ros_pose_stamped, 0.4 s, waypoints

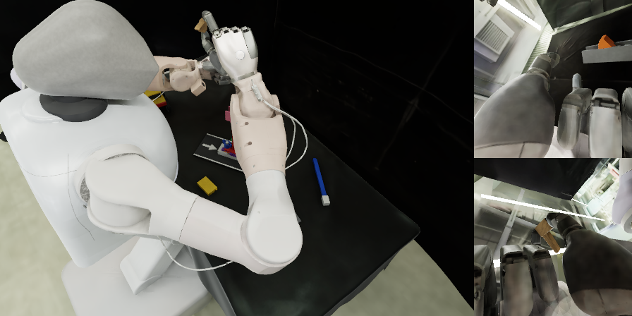R 348 13 545, 13 99 4, -19 7 -98, 23, tips -44 -81 198, -42 -112 197, -22 -78 97, -3 -80 91, 16 -85 80. L 509 98 309, 16 -95 28, 95 7 -29, 40, tips -46 73 197, -45 122 198, -25 78 97, -3 80 93, 15 86 83. Camera -18 -594 950, 36 49 -79, 80 -61 -1
right_pose: {position: {x: 0.3476, y: 0.0130, z: 0.5453}, orientation: {x: -0.682, y: 0.112, z: 0.023, w: 0.722}}
right_gripper: {position: 0.0226}
right_thumb: {thumb_x: -0.0442, thumb_y: -0.0812, thumb_z: 0.1976}
right_index: {index_x: -0.0418, index_y: -0.1118, index_z: 0.1969}
right_middle: {middle_x: -0.0218, middle_y: -0.0783, middle_z: 0.0973}
right_ring: {ring_x: -0.0026, ring_y: -0.0796, ring_z: 0.0907}
right_little: {little_x: 0.0157, little_y: -0.0855, little_z: 0.0802}
left_pose: {position: {x: 0.5094, y: 0.0979, z: 0.3086}, orientation: {x: 0.312, y: 0.513, z: -0.605, w: 0.523}}
left_gripper: {position: 0.0399}
left_thumb: {thumb_x: -0.0465, thumb_y: 0.0729, thumb_z: 0.1970}
left_index: {index_x: -0.0447, index_y: 0.1220, index_z: 0.1975}
left_middle: {middle_x: -0.0246, middle_y: 0.0784, middle_z: 0.0975}
left_ring: {ring_x: -0.0029, ring_y: 0.0801, ring_z: 0.0934}
left_little: {little_x: 0.0150, little_y: 0.0855, little_z: 0.0829}

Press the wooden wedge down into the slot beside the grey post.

right_pose: {position: {x: 0.3475, y: 0.0131, z: 0.5451}, orientation: {x: -0.682, y: 0.112, z: 0.022, w: 0.722}}
right_gripper: {position: 0.0074}
right_index: {index_x: -0.0419, index_y: -0.1118, index_z: 0.1969}
left_pose: {position: {x: 0.4436, y: 0.0442, z: 0.4355}, orientation: {x: 0.360, y: 0.341, z: -0.779, w: 0.384}}
left_gripper: {position: 0.0415}
left_thumb: {thumb_x: -0.0464, thumb_y: 0.0731, thumb_z: 0.1970}
left_index: {index_x: -0.0445, index_y: 0.1213, index_z: 0.1974}
left_middle: {middle_x: -0.0247, middle_y: 0.0784, middle_z: 0.0974}
